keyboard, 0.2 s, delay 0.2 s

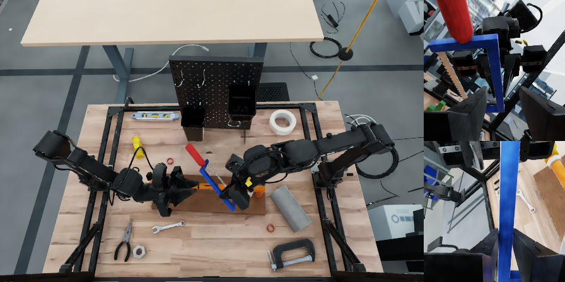R 14 748 191, -77 56 -31, 18 66 73, 13. L -74 736 211, 97 -24 3, -13 -61 -78, 31. Camera 1029, -3 89 45, 100 3 0

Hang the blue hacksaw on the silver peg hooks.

R> a2 r1 w1 x13 L> f1 i1
